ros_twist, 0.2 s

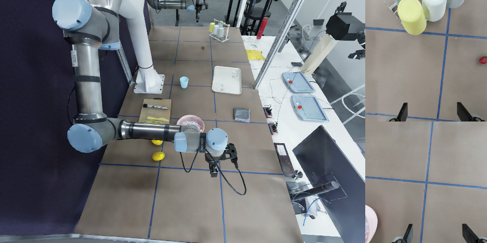R 506 -845 221, 7 5 -100, 11 -99 -4, 88. L 429 853 212, -9 1 -100, 9 -100 -2, 88. Camera 382 -1137 1019, -4 57 -82, 100 6 -1

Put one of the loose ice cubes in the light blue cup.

right_twist: {linear: {x: -0.021, y: 0.106, z: -0.044}, angular: {x: -0.06, y: 0.05, z: 0.01}}
right_gripper: {position: 0.088}
left_twist: {linear: {x: 0.000, y: 0.000, z: 0.000}, angular: {x: 0.00, y: 0.00, z: 0.00}}
left_gripper: {position: 0.088}
